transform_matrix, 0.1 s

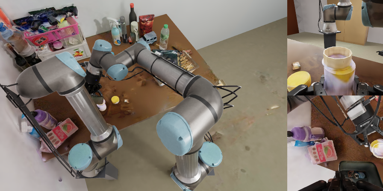R 298 306 258, -35 43 -84, 38 -75 -54, 4. L 353 279 43, -55 -75 -37, -81 59 0, 52. Camera -152 8 1055, 49 -1 -87, -2 -100 0
right matrix: 0.858 0.380 -0.345 0.298 0.504 -0.751 0.426 0.306 -0.098 -0.539 -0.836 0.258; gripper: 0.004
left matrix: -0.218 -0.808 -0.547 0.353 -0.302 0.589 -0.750 0.279 0.928 0.001 -0.372 0.043; gripper: 0.052

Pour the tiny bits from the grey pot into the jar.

right matrix: 0.855 0.369 -0.366 0.298 0.506 -0.749 0.427 0.306 -0.117 -0.550 -0.827 0.254; gripper: 0.000
left gripper: 0.013
